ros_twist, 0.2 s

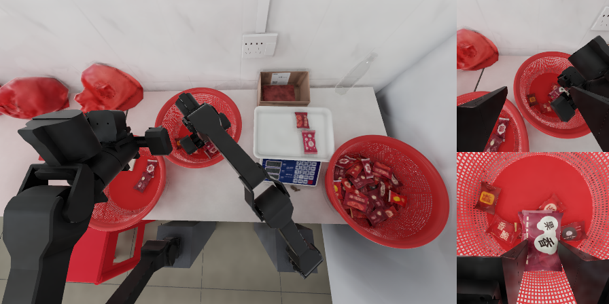R 414 107 83, 20 15 -97, 61 -79 1, 36. L 350 232 297, 77 1 -64, 2 -100 1, 86. Camera 183 -12 660, 28 5 -96, 2 -100 -5

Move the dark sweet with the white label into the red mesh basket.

right_twist: {linear: {x: 0.001, y: 0.010, z: -0.051}, angular: {x: -0.04, y: 0.04, z: 0.13}}
right_gripper: {position: 0.029}
left_twist: {linear: {x: 0.000, y: 0.000, z: 0.000}, angular: {x: 0.00, y: 0.00, z: 0.00}}
left_gripper: {position: 0.086}
